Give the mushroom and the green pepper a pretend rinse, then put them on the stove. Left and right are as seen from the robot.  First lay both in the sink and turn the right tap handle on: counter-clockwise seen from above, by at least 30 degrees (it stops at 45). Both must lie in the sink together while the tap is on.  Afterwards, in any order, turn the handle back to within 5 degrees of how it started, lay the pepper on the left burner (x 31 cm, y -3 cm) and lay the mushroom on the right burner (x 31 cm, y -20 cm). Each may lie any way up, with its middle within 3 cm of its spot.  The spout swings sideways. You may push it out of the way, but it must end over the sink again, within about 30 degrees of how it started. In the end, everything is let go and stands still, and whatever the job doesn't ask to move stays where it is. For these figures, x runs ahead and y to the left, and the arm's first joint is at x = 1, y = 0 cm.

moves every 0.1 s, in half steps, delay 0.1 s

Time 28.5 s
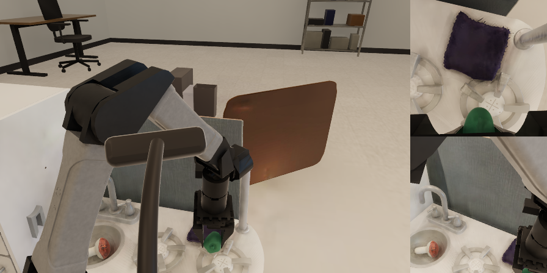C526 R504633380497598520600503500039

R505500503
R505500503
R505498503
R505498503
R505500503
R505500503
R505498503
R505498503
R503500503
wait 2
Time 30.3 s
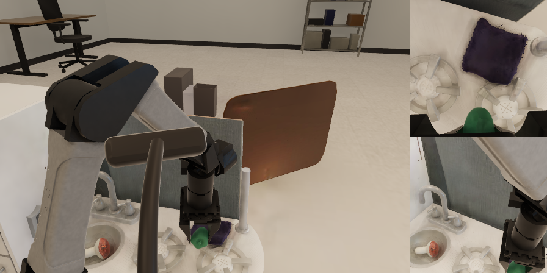C526 R493631382496598520600503507039

R334506524510482517500
R335512522512484518500
R337518523512486518500
R337520523511488520500
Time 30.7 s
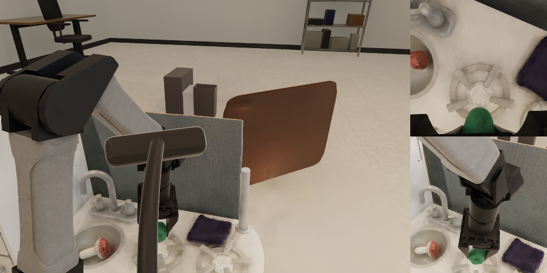C526 R468630385487597522598508521039

R341524524511488520500
R344526525511488520500
R354532521509490519500
R360540521507492519500
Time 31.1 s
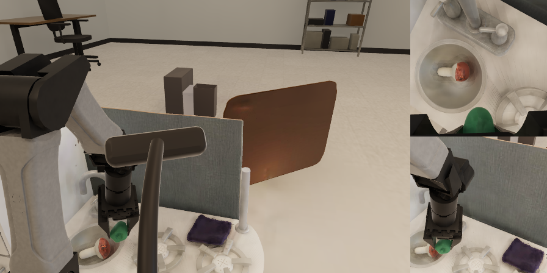C526 R443633389479595523594513533039

R393562515504496516500
R422582504499498512500
R460592496496504509500
R481590493498504508500
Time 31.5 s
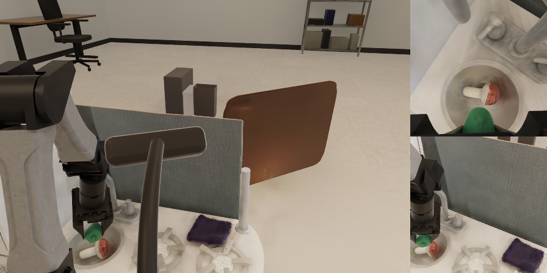C526 R427640393473593525591516539039

R490578491498504506500
R492570490
R493558486
R493550480
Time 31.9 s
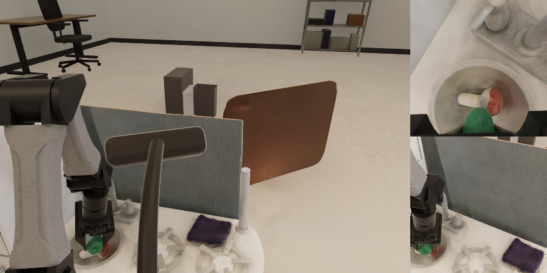C526 R426651393473593526591517537039

R495544472
R494542467
R497542464493500502500
R500544461491500502500
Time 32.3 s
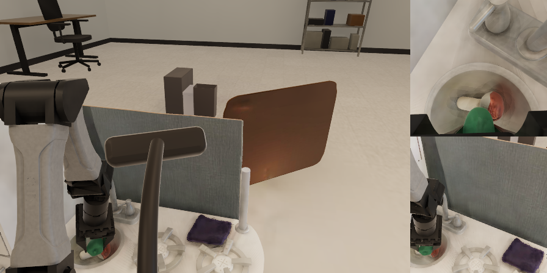C526 R425653394471591529591517537039

R502540461492500500500
R504532468492500498500
R505524474494500498518
R506522477495500497518
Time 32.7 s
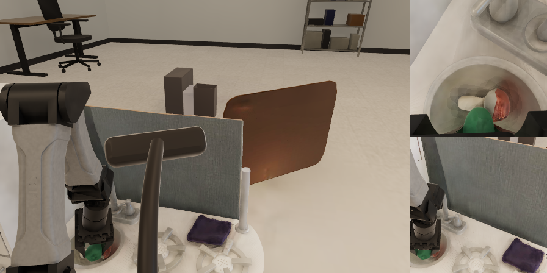C526 R425655392470591527591519538041

R507522475495500497513
R507522475495500497500
R505520474492500498500
R503514480
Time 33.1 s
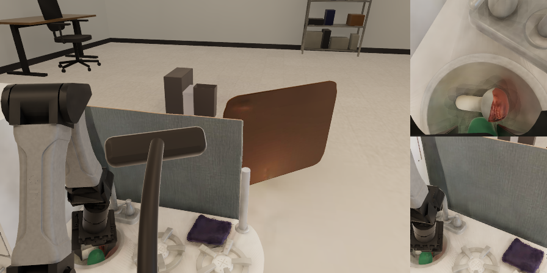C526 R425656392470592527591518537056

R502504494
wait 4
R501494498
R501488498
R500464500
R499442502
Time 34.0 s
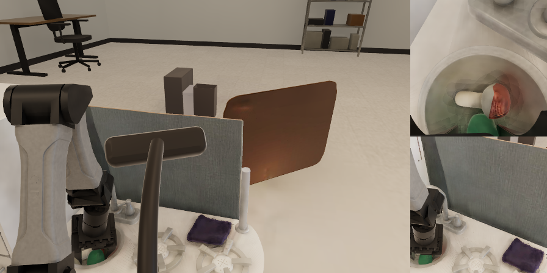C526 R425658390471592525591519537056

R505414512504504501500
R512398526510506501500
R531402546522518502500
R550412561532528502500
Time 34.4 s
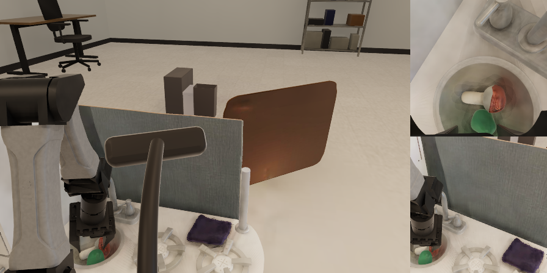C526 R426647392471591530591517537056

R570426579543540501500
R577436591553546502500
R576442603560548499500
R575440615567548497500
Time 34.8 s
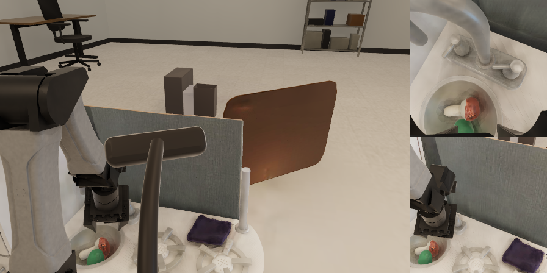C526 R436640401478584550597512522056

R559442605559540497500
R545450588548530498500
R526466559531520500500
R515480531518512501500
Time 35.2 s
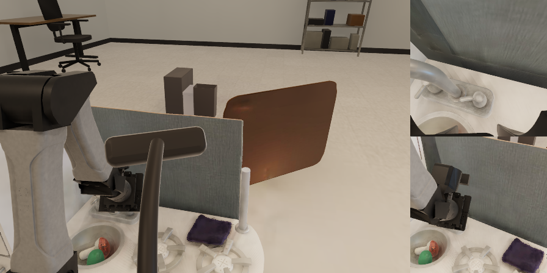C526 R444634414491569571600506507056

R508488517510508503500
R504492509505506503500
R503494505
R503496505
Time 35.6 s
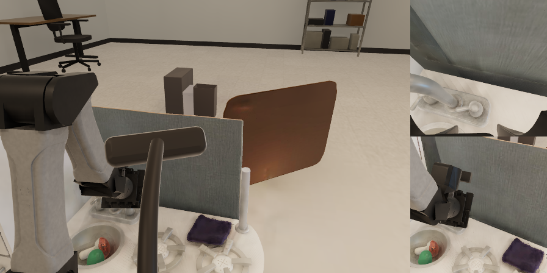C526 R445633416493566575600505504056

R503496505
R503498503
hold
hold
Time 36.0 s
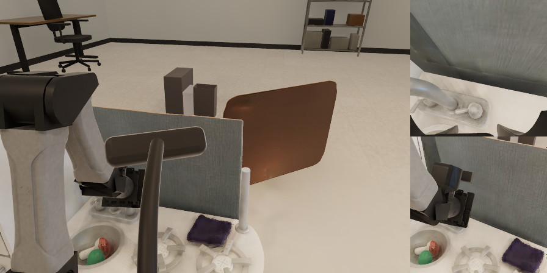C526 R445633417494565576600507503056

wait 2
R499500510
R501500521
R502498548
R503490575
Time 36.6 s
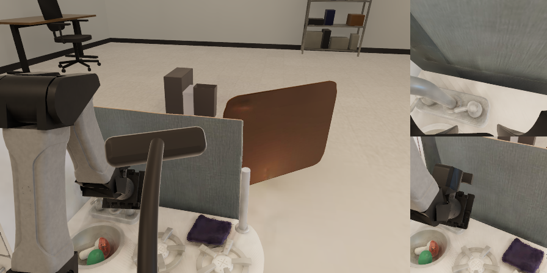C526 R445634417494566575600507502056

R503492583
R499504572
R496528538
R496546515492500500500
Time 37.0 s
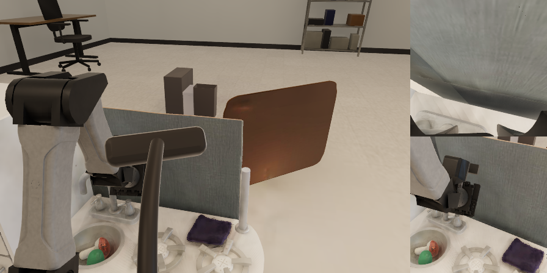C526 R447633431494562578600506502056

R495544495492500500500
R497532497
R497508497
R495506486
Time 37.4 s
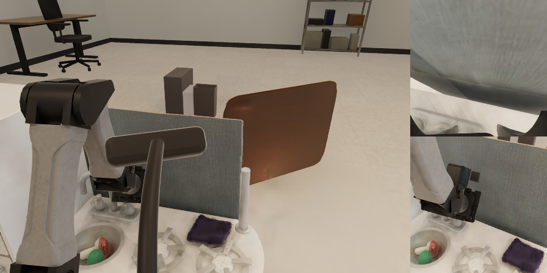C526 R447640430495566575600507501056

R494504476
R494504467
R495504464
R494502459494498498500
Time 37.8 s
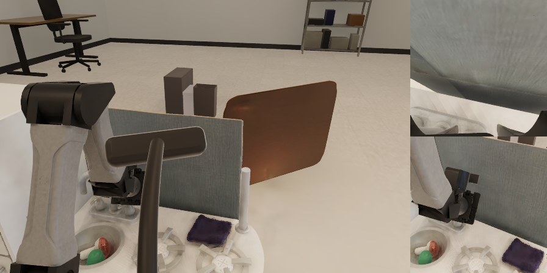C526 R447640428495563577600507501056

R494494459494496498500
R495486457495496497500
R496480453495496497500
R496472453493496494500
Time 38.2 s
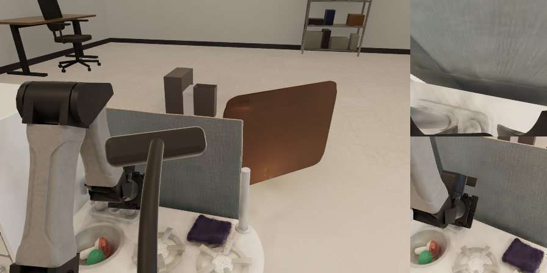C526 R446639424494563578600509500056

R499476456493496494500
R501480463493496494500
R502486468495494495500
R504486470495494495500
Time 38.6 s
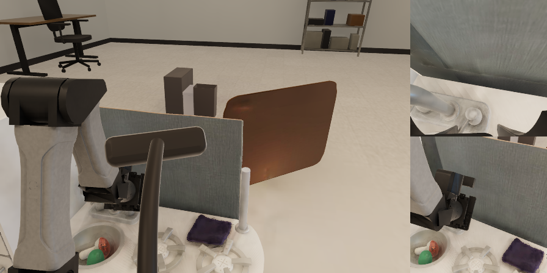C526 R445637419494564577600509500056

R504486476497494495500
R501484480497494495500
R501484480499494496500
R501486482499494496500
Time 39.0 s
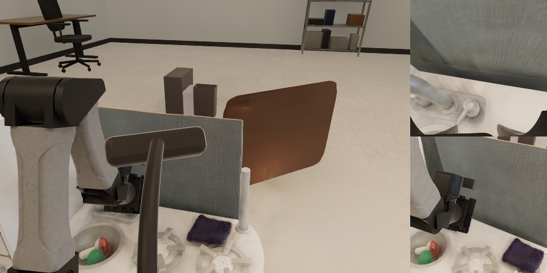C526 R446636416495564576600508500056

R502488486499494496500
R500486494499494496500
R499484498501494496500
R497484497501494496500
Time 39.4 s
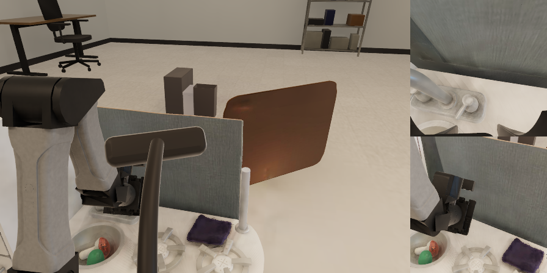C526 R447636414496565576600508499056

R497486497499494496500
R497488497499494498500
R497496495
R495502495
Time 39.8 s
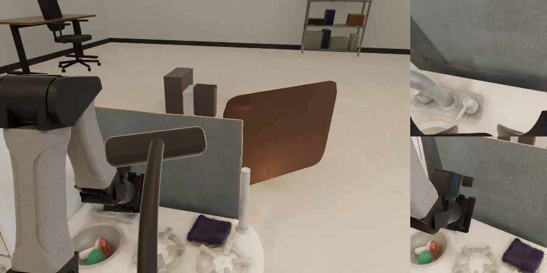C526 R447634415496564576600506501056

R497502497
hold
R497498503
R498496506
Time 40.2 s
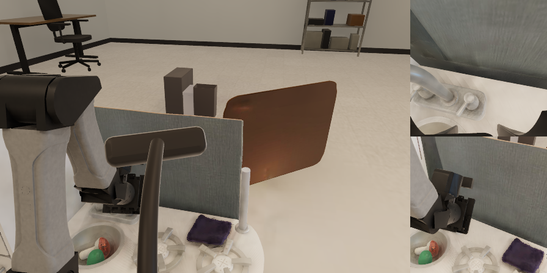C526 R447635413495566575600506502056

R498496506
R501496504
R501496504
R501496504
R501496504
R501496504
R501496504
R501496504
R501496504
R501496504
R501496504
R501498504
R501498504
R501504504
R501510504
R502524507
R502540507
